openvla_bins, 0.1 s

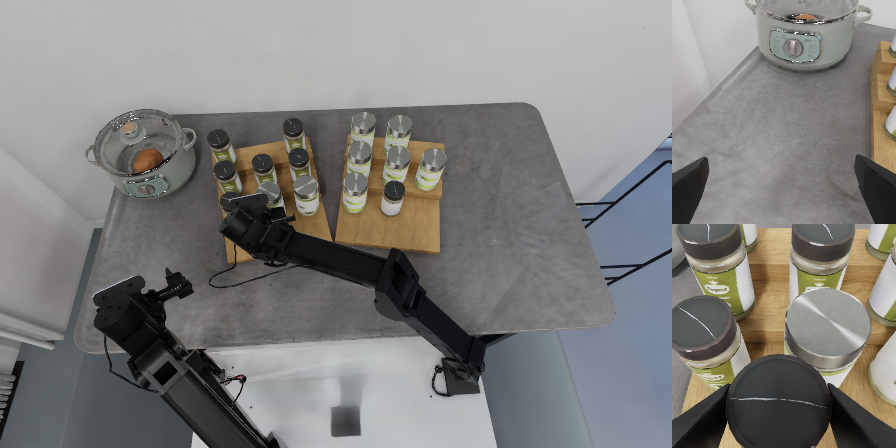R -195 -26 951, -22 -40 89, 97 -21 14, 55. L -386 119 776, -41 -45 80, 88 -42 22, 85. Camera 976, 0 -46 -89

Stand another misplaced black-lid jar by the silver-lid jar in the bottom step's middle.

128 130 132 128 129 128 41 128 128 128 128 128 128 245
